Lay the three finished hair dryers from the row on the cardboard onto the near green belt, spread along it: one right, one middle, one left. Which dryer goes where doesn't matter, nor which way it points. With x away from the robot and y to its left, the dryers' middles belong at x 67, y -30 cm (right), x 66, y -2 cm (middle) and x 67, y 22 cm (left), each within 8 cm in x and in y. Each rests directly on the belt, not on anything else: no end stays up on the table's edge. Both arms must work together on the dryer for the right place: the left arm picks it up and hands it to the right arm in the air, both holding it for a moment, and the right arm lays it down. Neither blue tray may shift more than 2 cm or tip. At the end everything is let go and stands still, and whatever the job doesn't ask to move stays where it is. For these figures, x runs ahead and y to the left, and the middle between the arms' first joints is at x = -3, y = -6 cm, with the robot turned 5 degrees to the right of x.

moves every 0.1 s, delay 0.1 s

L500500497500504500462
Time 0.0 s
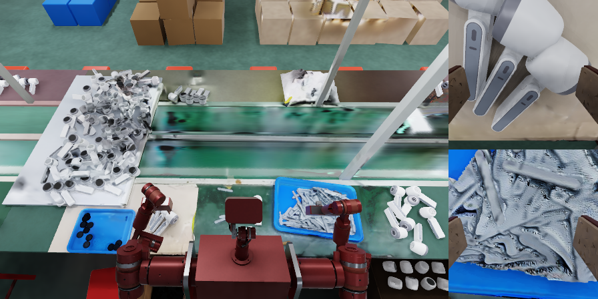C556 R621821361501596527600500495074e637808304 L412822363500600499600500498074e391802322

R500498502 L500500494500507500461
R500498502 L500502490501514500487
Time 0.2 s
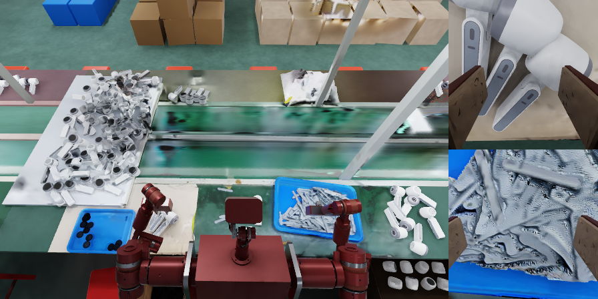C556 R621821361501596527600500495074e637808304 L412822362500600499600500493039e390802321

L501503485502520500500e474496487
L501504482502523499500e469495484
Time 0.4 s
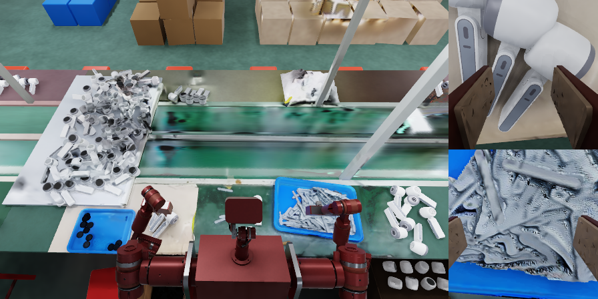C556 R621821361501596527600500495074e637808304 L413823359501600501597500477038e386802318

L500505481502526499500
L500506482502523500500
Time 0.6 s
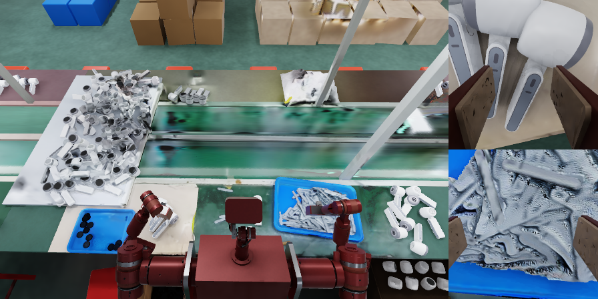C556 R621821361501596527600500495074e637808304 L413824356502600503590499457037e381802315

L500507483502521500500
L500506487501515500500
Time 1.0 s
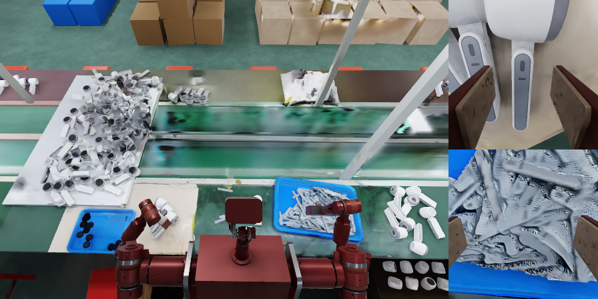C556 R621820361501596527600500495074e637808304 L413826350504600504578500437037e375801309

L498499498
hold
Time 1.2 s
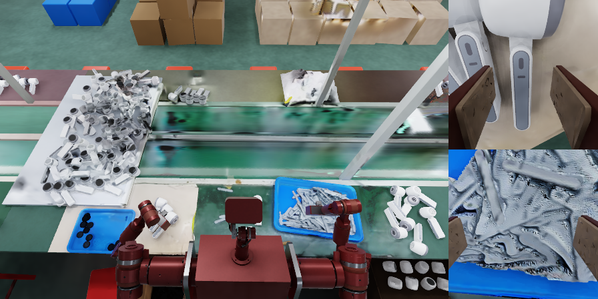C556 R621820361501596527600500495074e637808304 L414826350504600505577500436037e374801308

hold
hold
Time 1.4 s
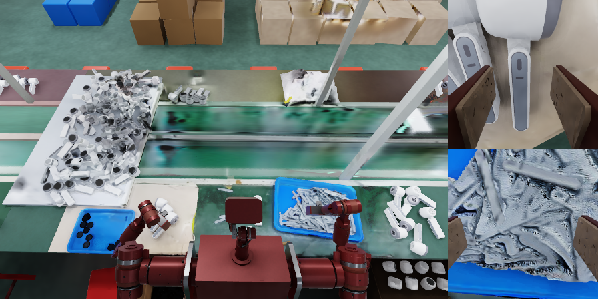C556 R621820361501596527600500495074e637808304 L414826350504600505577500436037e375801308

hold
L499509501499499501500
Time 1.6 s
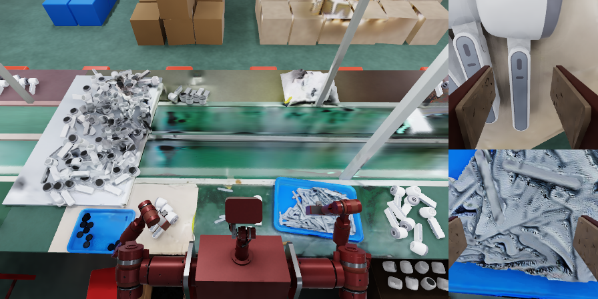C556 R621820361501596527600500495074e637808304 L413826350504600504577500436037e375801308

L498518503
L498523501
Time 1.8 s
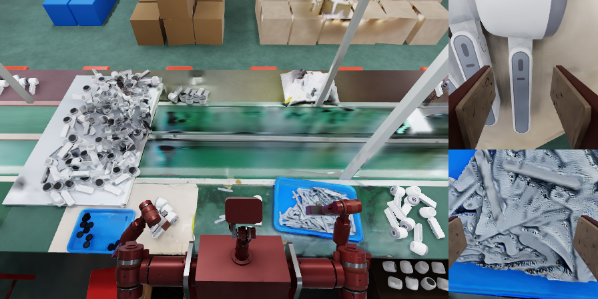C556 R621820361501596527600500495074e637808304 L413830350503600504577500436037e374802306

L498526500
L499523499
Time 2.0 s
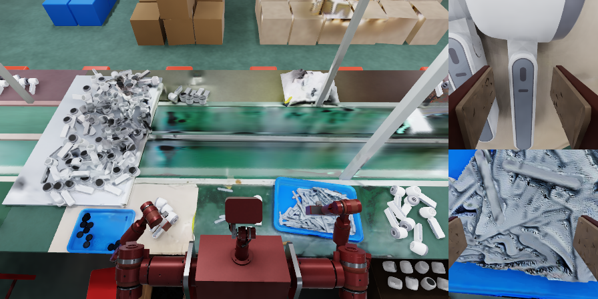C556 R621820361501596527600500495074e637808304 L413836351503600504577500436037e373802302

L500520499e504507486
L500511499500499500464e505505492
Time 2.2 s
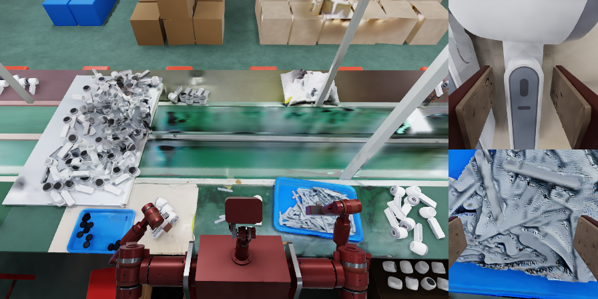C556 R621820361501596527600500495074e637808304 L412840351503600504577500436037e373803299

L500502499500499500464
L500500500500500500481
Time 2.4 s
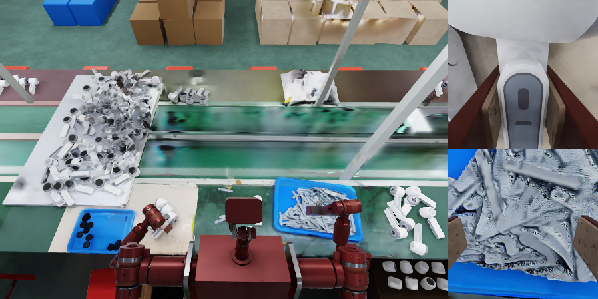C556 R621820361501596527600500495074e637808304 L413841350503600503578500437021e374804298

L500500500500500500481
L500500500500500500481
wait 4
R493497501501499500475 L502492500
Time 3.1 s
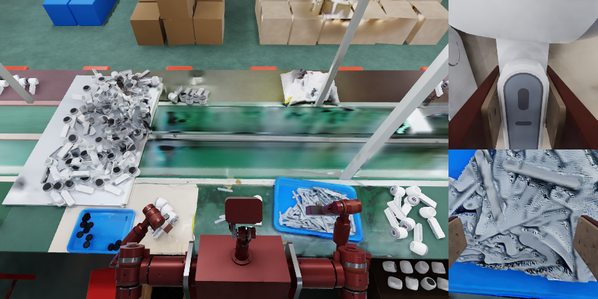C556 R621820361501596527600500495074e637808305 L413841350503600503578500437021e374804299

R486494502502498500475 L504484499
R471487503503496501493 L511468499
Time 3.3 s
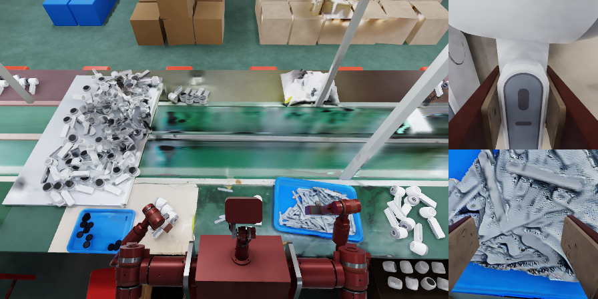C556 R618819362501596528600500497052e635808307 L413838350503600504578500437021e375804302

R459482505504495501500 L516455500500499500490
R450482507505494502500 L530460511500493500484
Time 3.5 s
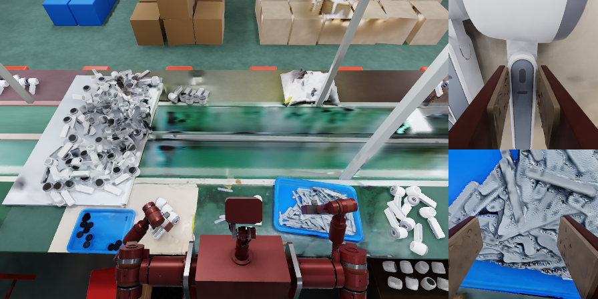C556 R609815363499595531600501501051e630808311 L417828350503600503579500438000e381804309

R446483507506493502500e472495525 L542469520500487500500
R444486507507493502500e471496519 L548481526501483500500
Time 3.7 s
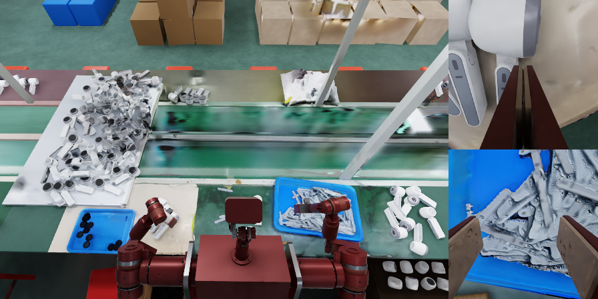C556 R597812365496594535600502505050e623807316 L426821354502600504585500448000e391803319

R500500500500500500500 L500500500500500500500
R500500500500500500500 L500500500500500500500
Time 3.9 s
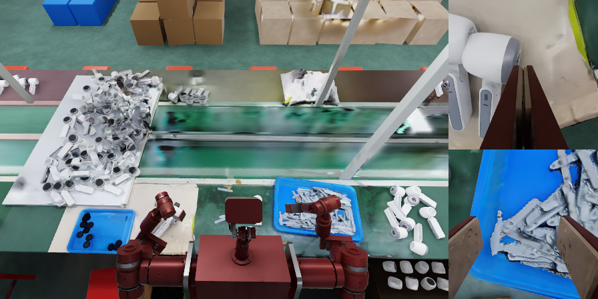C556 R594811365495593536600503507050e621807318 L428820355503600504586500449000e396803323

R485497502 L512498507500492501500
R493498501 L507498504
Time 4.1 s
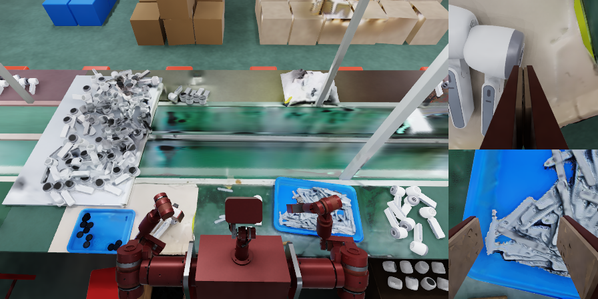C556 R590811365494593537600503509050e621807318 L432820357502600504589500455000e396803323

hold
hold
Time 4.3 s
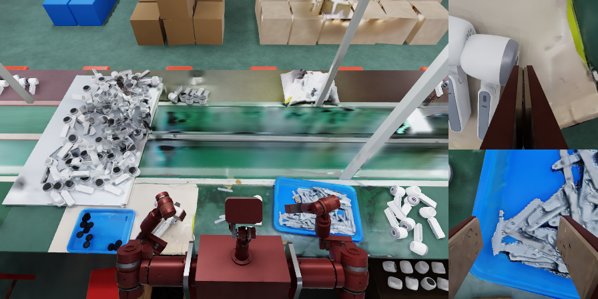C556 R590811365494593537600503509050e620807319 L431820357502600504589500455000e396802324

L492503497500502499535
L483505493500505499535
L469511488500508500514
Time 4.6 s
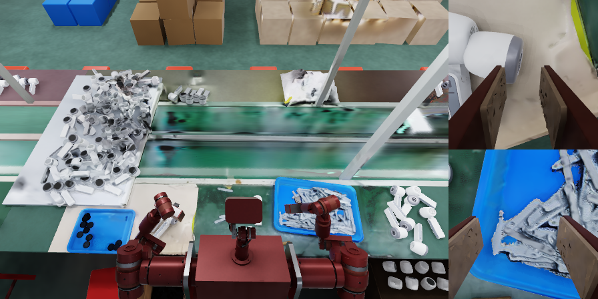C556 R590811365494593537600503509050e620807319 L427821355502600504587500451036e392803321

L458515485500511500500e444494464
L466512487500508500500e452492469
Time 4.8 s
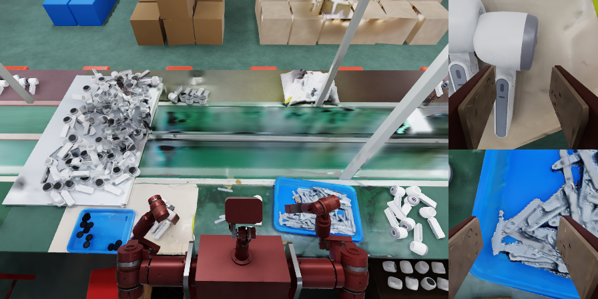C556 R590811365494593537600503509050e620807319 L419824353503600504582500443036e383802315

L477508491500505500500
L489505495500503500500
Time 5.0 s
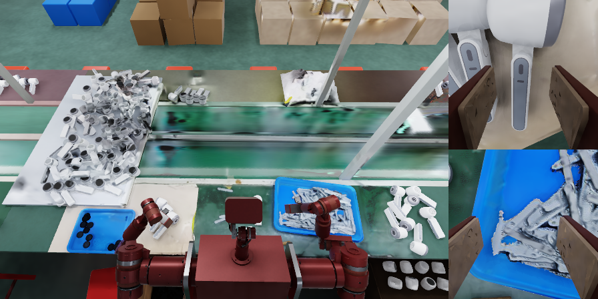C556 R590811365494593537600503509050e620807319 L413826351503600504580500440036e376801310

L497502498
hold
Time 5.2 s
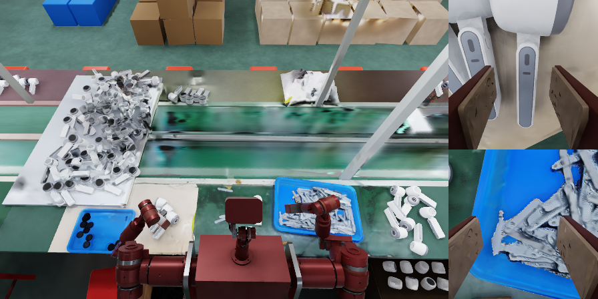C556 R590811365494593537600503509050e620807319 L413826350503600504580500439036e374801309

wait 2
L502509501
L505518501500501499500
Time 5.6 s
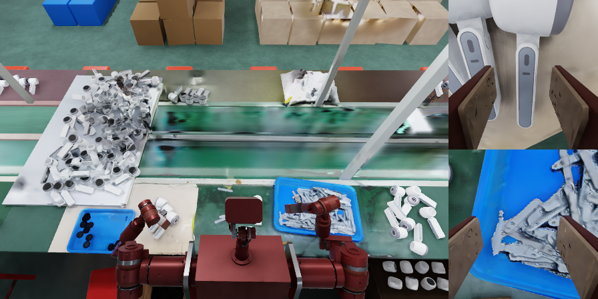C556 R590811365494593537600503509050e620807319 L413828351503600504579500439036e374801307

L503523500
L501526500
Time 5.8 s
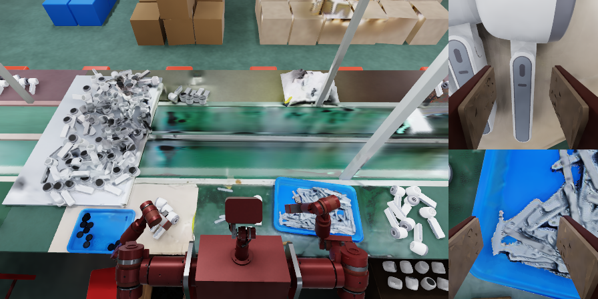C556 R590811365494593537600503509050e620807319 L414833351504600504579499438036e373802304

L500524500
L500520499e504507486
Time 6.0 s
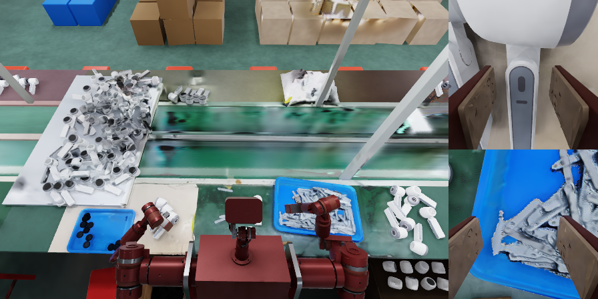C556 R590811365494593537600503509050e620807319 L414838351504600504579499438036e373803301

L499511499500500501465e505505492
L500503499500500500465
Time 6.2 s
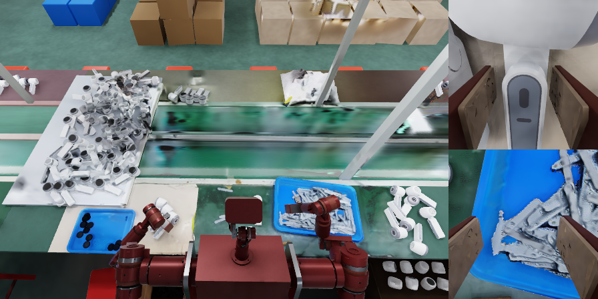C556 R590811365494593537600503509050e620807319 L414841350504600504579499438021e374804299

L500500500500500500480
L500500500500500500480
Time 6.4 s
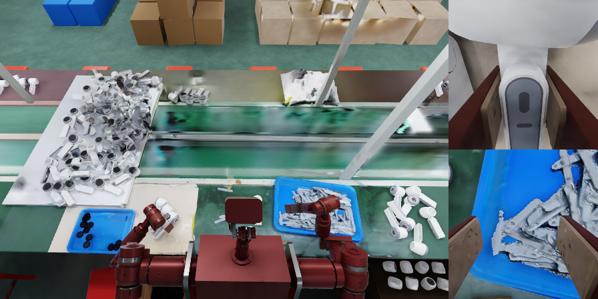C556 R590811365494593537600503509050e620807319 L414841351504600504579500438021e374804299

L500500500500500500480
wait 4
R491499501501499500500 L503492500
R482498502502498500500 L505484499
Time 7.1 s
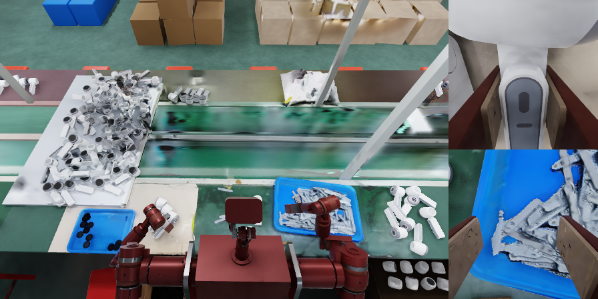C556 R590810366495592538600502508050e619807319 L414840350504600504579500439021e374804300

R465496504504495501500 L511469500
R451494506506493502500 L516456500
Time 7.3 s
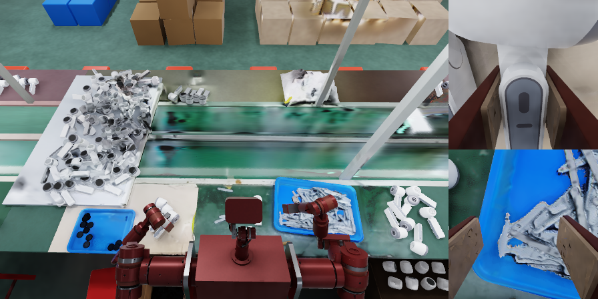C556 R583810367493591540599503512050e615807320 L417834350503600504579499439021e377804305

R443494507506492502500 L529460510501493500490
R439495508507492502500 L540467519501487500490
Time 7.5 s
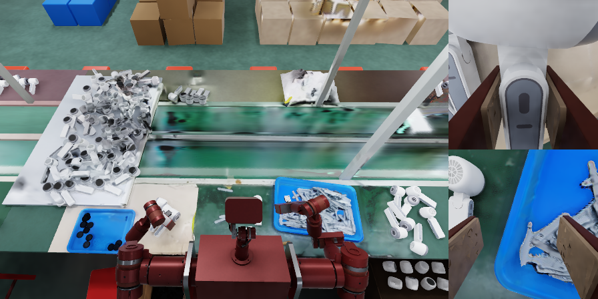C556 R570808368489589544598503518050e608806321 L422824351503600504583500444021e385803315

R438497508508492502500e459503491 L547481526500484499490
R439499507507491501500e459504486 L550492531500480499490
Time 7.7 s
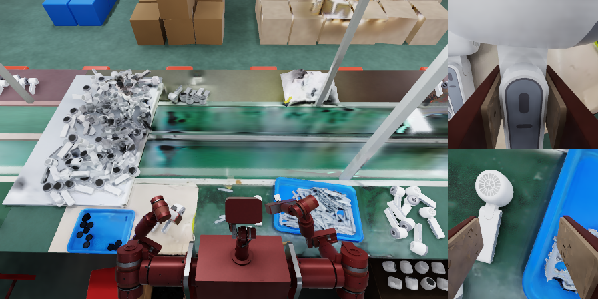C556 R557807371485586549597503524050e600807320 L432820357503600504589499455021e396802324

R438499506507491502500 L551495532501479500490e537486531
R438498507508491502500 L551496531501480500490e534483529
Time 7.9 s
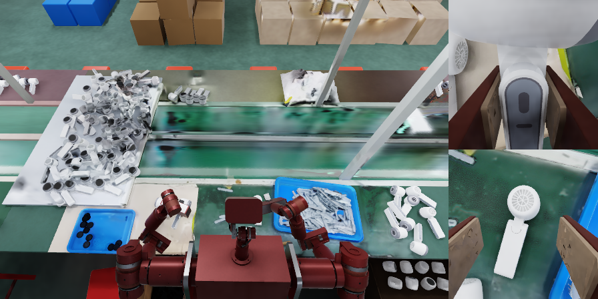C556 R544807373480583552595503531050e593807318 L443819363502600505596499471021e405800330

R439499506507491502500 L550496531500480500490
R439499507507491502500e470498487 L550496531500479500490
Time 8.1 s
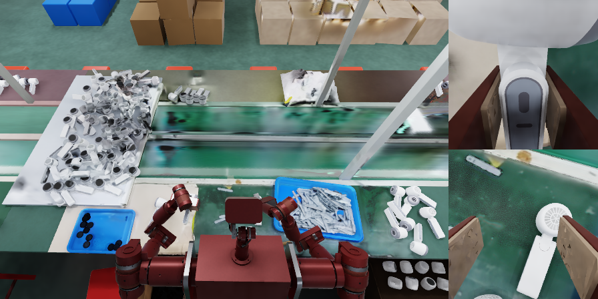C556 R530808374476580555593502538050e587807316 L454819370501600505599500487021e414796335

R442499507507492502500e470498486 L550496530500479500490
R445500505506492502500 L551496531500480500490
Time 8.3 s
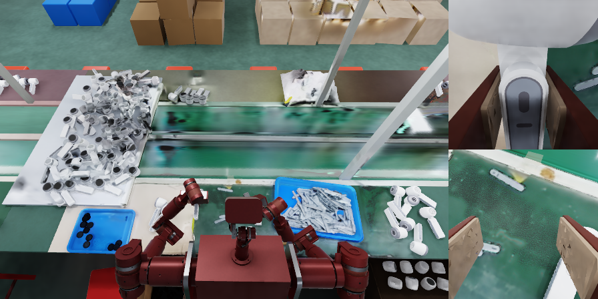C556 R517807376471576558590502543050e581806315 L465818376500600505600500504021e424792339

R461499504505494501500 L551496531501480500490e534470521
R476499502503497501500 L551495530501479500490e532465520
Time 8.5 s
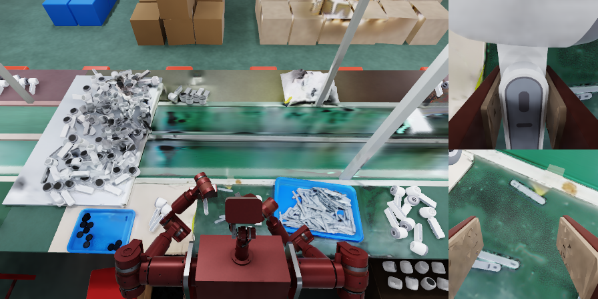C556 R508807377467574559588501548050e578805314 L476818383499600505598500521021e432786343

R488499501e491500493 L546495529500481500490
R497499500e493501492 L543495527500482500490
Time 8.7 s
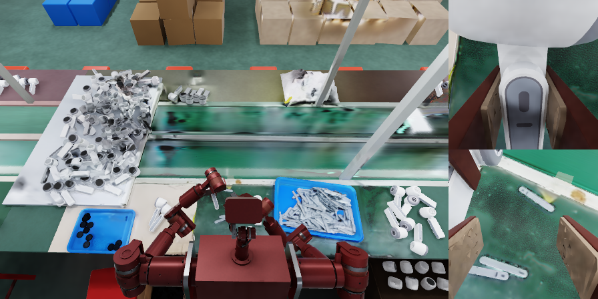C556 R505807378467573560587500549050e576805313 L486817389498600504594500535021e439779346

L531496519501487500490
L520497512501493500490e509475510
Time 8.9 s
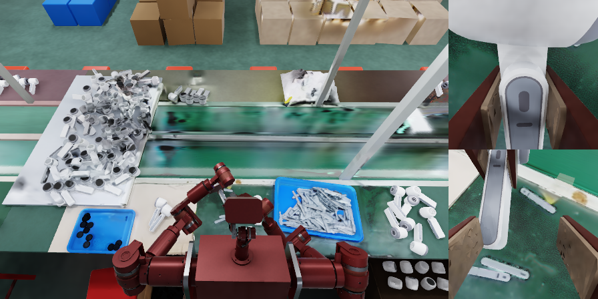C556 R505807378467573560587500549050e575805312 L495816393499600505589499545021e445773348

L509499506500497500490e500484508
L502498502
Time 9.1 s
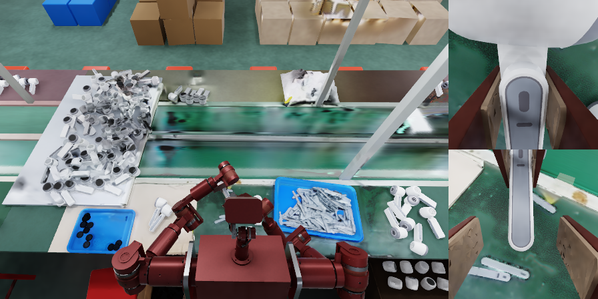C556 R505807378467573560587500549050e575805312 L497816395498600506588499548021e446769349

hold
hold
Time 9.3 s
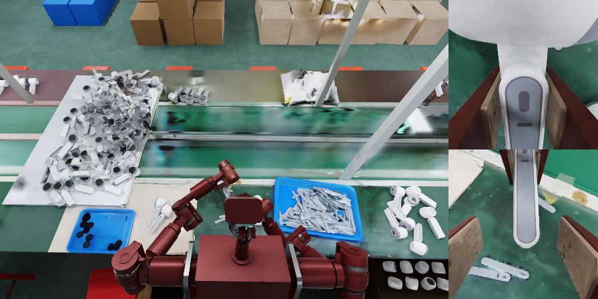C556 R505807378467573560587500549050e575805312 L497816395498600505588499548021e446769350

hold
R498505505
R496509511
R493513516501499499500
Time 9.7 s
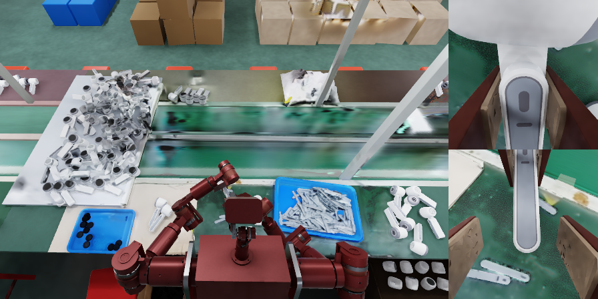C556 R504809380466573560587500549050e575805312 L497816395498600505588499548021e446769350

R491516520
R493514516
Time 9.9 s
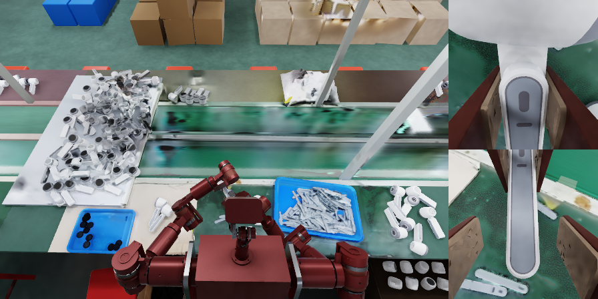C556 R502812385467573560587499549050e575805313 L497816395498600505588499548021e446769350

R495511512e496500497
R497505506500499500460e496500496
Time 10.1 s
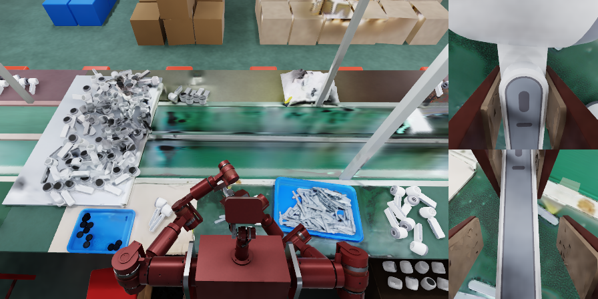C556 R501815387467573560587499550050e575804313 L497816395498600505588499548021e446769350

R499501501500500500460
R500500500500500500477
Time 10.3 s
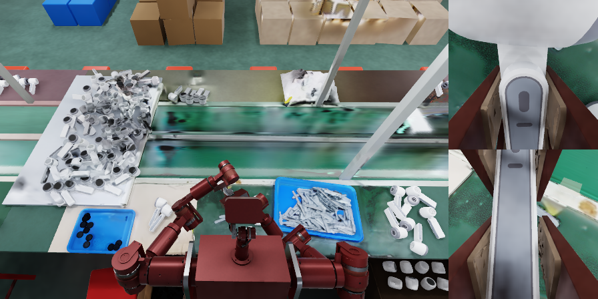C556 R501816387466573560587499550020e575804313 L497816395498600505588499548021e446769350

R500500500500500500480
R500500500500500500480
